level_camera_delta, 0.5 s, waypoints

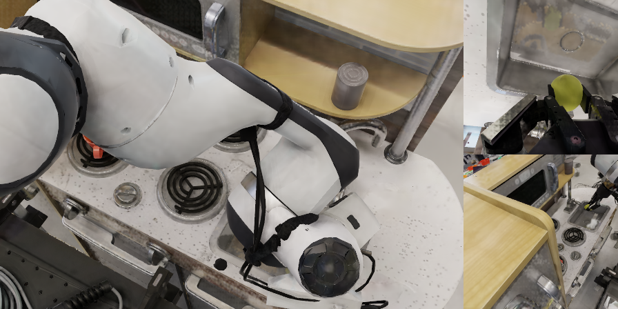R 132 869 345, 6 88 48, -99 -2 16, 36. Camera 906, 0 87 49, 100 0 0

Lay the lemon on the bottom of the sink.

R494558503498501498464
